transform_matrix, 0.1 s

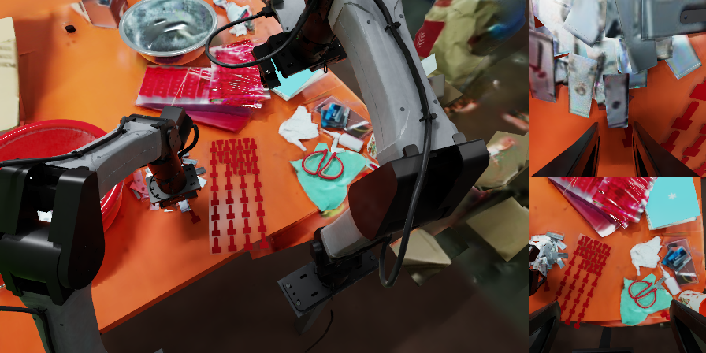R 279 -279 304, 46 -2 -89, -1 -100 1, 98. L 293 -23 29, 0 -1 -100, -15 -99 1, 32. Camera -117 -1 706, 47 -27 -84, -49 -87 1
right matrix: 0.890 -0.008 0.457 0.279 0.000 -1.000 -0.017 -0.279 0.457 0.015 -0.890 0.304; gripper: 0.098
left matrix: 0.989 -0.149 0.000 0.293 -0.149 -0.989 -0.013 -0.023 0.002 0.013 -1.000 0.029; gripper: 0.032

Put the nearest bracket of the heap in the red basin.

right matrix: 0.890 -0.008 0.457 0.279 0.000 -1.000 -0.017 -0.279 0.457 0.015 -0.890 0.305
left matrix: 0.989 -0.146 -0.015 0.292 -0.146 -0.989 0.004 -0.024 -0.015 -0.002 -1.000 0.012; gripper: 0.031
